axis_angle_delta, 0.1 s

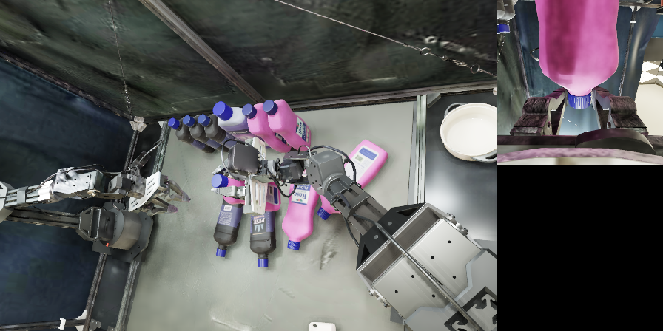R 126 -66 276, -14 99 3, -99 -14 -1, 30. L 86 127 171, 1 -31 -95, -44 85 -28, 53. Camera 0 -500 823, 24 54 -81, 16 -84 -51

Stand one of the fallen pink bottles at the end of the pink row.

right position: 1.1 -1.4 0.5; rotation: 0.92 0.29 -0.27 2.1; gripper: 0.0
left position: -0.6 -0.8 -0.3; rotation: 0.44 -0.76 -0.48 3.4; gripper: 5.4
